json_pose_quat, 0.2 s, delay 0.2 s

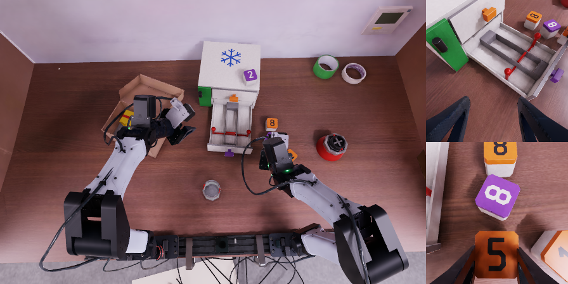R 305 -184 46, 58 -8 -81, -12 -99 1, 40. L 383 108 151, 42 -66 -62, -85 -53 0, 48. Camera 29 34 894, 36 -1 -93, -2 -100 0
{"right": {"position": [0.305, -0.184, 0.046], "rotation": [0.023, 0.949, -0.058, 0.309], "gripper": 0.040}, "left": {"position": [0.383, 0.108, 0.151], "rotation": [0.209, 0.789, -0.436, 0.380], "gripper": 0.048}}

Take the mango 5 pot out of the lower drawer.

{"right": {"position": [0.298, -0.185, 0.038], "rotation": [0.022, 0.952, -0.049, 0.302], "gripper": 0.020}, "left": {"position": [0.383, 0.108, 0.150], "rotation": [0.209, 0.789, -0.436, 0.379]}}
